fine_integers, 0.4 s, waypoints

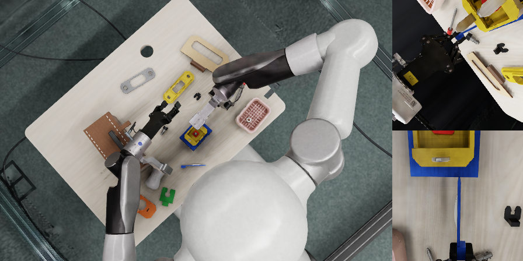R 266 -203 58, -1 11 -99, 100 8 0, 9. L 353 -64 199, 19 -92 -35, 56 40 -72, 60. Camera 182 -22 1421, 5 -4 -100, -67 -74 0
26596,-20332,5834,-20704,-22536,-1182,943,35339,-6400,19870,5351,21803,-14019,6013

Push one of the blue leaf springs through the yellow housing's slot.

26618,-19717,5749,-20582,-22529,-1305,0,35307,-6492,19904,5352,21775,-14043,6116
